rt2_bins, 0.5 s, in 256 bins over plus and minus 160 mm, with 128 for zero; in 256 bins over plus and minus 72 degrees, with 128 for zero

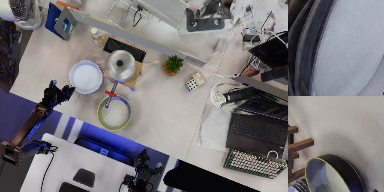R 218 -273 224, 68 14 -71, -70 -14 -70, 60. L 399 242 103, 65 -27 -71, 66 -27 70, 13. Camera 426 -190 1514, 6 2 -100, 36 -93 0

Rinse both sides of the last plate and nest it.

0 128 128 128 128 128 128 79 77 148 173 128 128 128 101
